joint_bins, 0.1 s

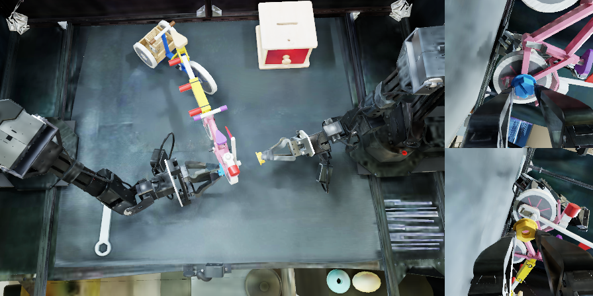R joints -3 9 77 -20 -75 -106, -54 -133 93, -29 93 -20, -35 9 93, 22. L joints -30 29 38 -54 -74 -92, -91 -12 102, 35 -94 -4, 37 10 92, 24. Camera -290 -27 914, 30 0 -95, -3 -100 -1

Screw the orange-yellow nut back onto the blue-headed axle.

127 139 123 125 115 126 0 128 128 128 128 128 128 0
